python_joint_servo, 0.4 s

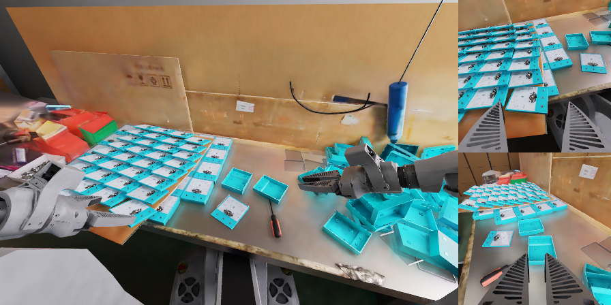R joints -114 -57 26 -122 35 -34 49, 207 -228 135, 49 65 -58, 80 -59 1, 31. L joints 156 46 -70 -153 -64 58 -11, 84 342 149, 61 -20 -77, -43 -90 -10, 119. Base. Camera -234 26 578, 81 0 -59, 0 -100 0
right.servo_j([-1.981, -0.998, 0.451, -2.125, 0.612, -0.597, 0.863])
right.gripper.move(0.031)
left.servo_j([2.724, 0.802, -1.218, -2.669, -1.116, 1.007, -0.191])
left.gripper.move(0.119)
base.move(0.000, 0.000, 0.000)

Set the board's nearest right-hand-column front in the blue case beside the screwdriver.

right.servo_j([-2.072, -0.985, 0.592, -2.104, 0.610, -0.572, 0.964])
right.gripper.move(0.032)
left.servo_j([2.749, 0.931, -1.281, -2.533, -1.104, 1.057, -0.338])
